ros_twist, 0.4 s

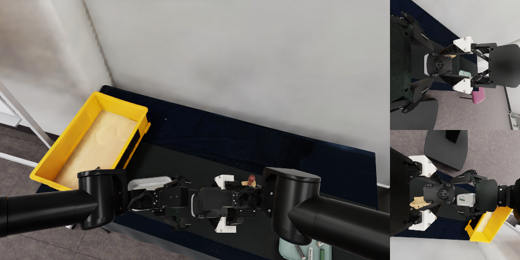R 451 56 181, 11 39 -91, 93 30 24, 73. L 437 86 209, 37 -63 -68, -93 -31 -22, 82. Camera 179 20 1058, 51 17 -84, 31 -95 0

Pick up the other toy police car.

right_twist: {linear: {x: 0.000, y: 0.000, z: 0.000}, angular: {x: 0.00, y: 0.00, z: 0.00}}
right_gripper: {position: 0.031}
left_twist: {linear: {x: 0.008, y: -0.014, z: -0.012}, angular: {x: 0.00, y: 0.00, z: 0.00}}
left_gripper: {position: 0.083}
